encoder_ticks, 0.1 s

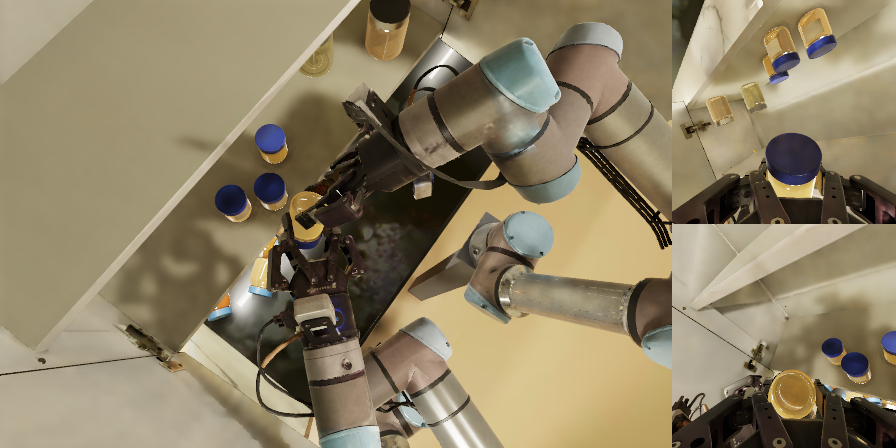R joints 96 -115 90 -105 -53 189, 359 111 855, 44 65 -62, 34 -76 -56, 52. L joints 70 -129 130 -184 -111 22, 357 124 834, 74 -67 5, 61 70 38, 53. Camera 233 227 1420, 14 -20 -97, -81 -59 0
3137,745,3067,859,1446,4200,52,2839,581,3533,-45,782,2297,53

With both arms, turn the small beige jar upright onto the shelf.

3068,662,3236,621,1566,4288,12,2894,605,3504,-8,695,2466,12
